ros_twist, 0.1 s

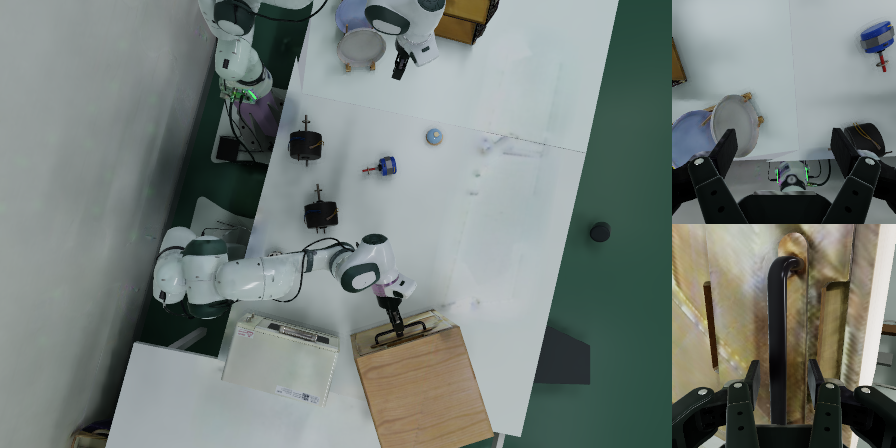R 757 -403 278, 45 -74 -50, 26 -42 87, 42. L 554 395 366, -5 2 -100, -6 -100 -1, 87. Camera 503 -193 1554, -1 5 -100, 97 25 0

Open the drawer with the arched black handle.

right_twist: {linear: {x: -0.007, y: 0.004, z: -0.002}, angular: {x: 0.00, y: 0.00, z: 0.00}}
right_gripper: {position: 0.042}
left_twist: {linear: {x: 0.000, y: 0.000, z: 0.000}, angular: {x: 0.00, y: 0.00, z: 0.00}}
left_gripper: {position: 0.088}
